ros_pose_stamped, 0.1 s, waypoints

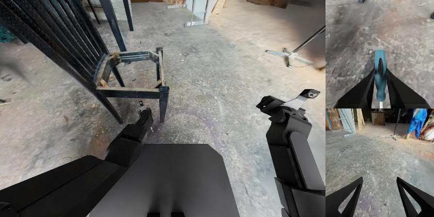R 461 -517 421, 77 -54 -34, -57 -82 0, 79. L 597 169 53, 57 27 -78, 44 -90 0, 26. Base. Camera 218 23 768, 50 -2 -86, 0 -100 2
right_pose: {position: {x: 0.4605, y: -0.5171, z: 0.4207}, orientation: {x: 0.781, y: -0.246, z: 0.547, w: 0.174}}
right_gripper: {position: 0.0792}
left_pose: {position: {x: 0.5972, y: 0.1691, z: 0.0532}, orientation: {x: -0.919, y: -0.211, z: -0.326, w: 0.073}}
left_gripper: {position: 0.0264}
base: {forward: 0.0000, left: 0.0000, turn_left: 0.000}

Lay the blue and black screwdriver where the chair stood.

right_pose: {position: {x: 0.4604, y: -0.5170, z: 0.4204}, orientation: {x: 0.781, y: -0.246, z: 0.546, w: 0.178}}
right_gripper: {position: 0.0797}
left_pose: {position: {x: 0.5987, y: 0.1716, z: 0.0544}, orientation: {x: -0.919, y: -0.211, z: -0.326, w: 0.073}}
left_gripper: {position: 0.0000}
